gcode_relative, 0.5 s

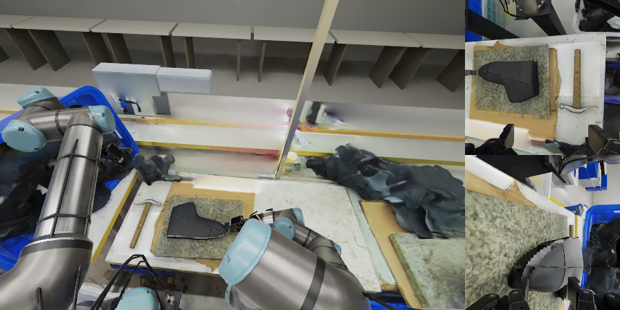R 323 -26 102, 0 88 -47, -1 47 88, 50. L 400 417 390, 0 -32 -95, 0 95 -32, 87. Camera -47 -42 986, 68 3 -73, 6 -100 2

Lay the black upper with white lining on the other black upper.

T1 G91 G1 X-0.1 Y-25.3 Z8.0 A0.0 B0.0 C0.0 S50.2
T2 G91 G1 X0.0 Y0.0 Z0.0 A0.0 B0.0 C0.0 S87.6
